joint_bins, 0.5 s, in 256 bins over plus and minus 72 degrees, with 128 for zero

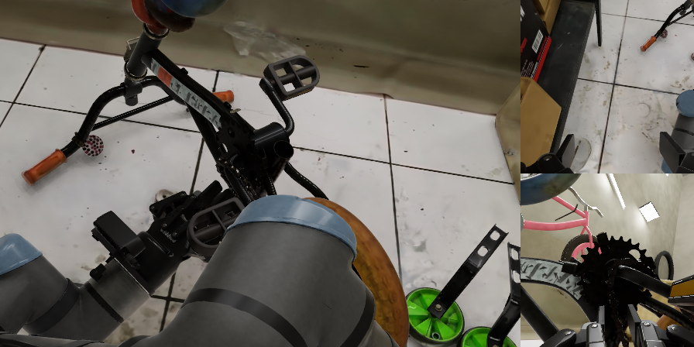R joints -31 -141 -77 -189 29 206, 564 -111 228, 58 -74 35, -82 -51 26, 27. L joints -46 -54 -110 -85 69 42, 381 382 424, 48 -3 -88, -3 -100 1, 87. Camera 4 -4 907, 65 -19 -74, -13 -98 14

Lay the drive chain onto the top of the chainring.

128 128 128 128 128 128 80 128 128 128 128 128 128 254
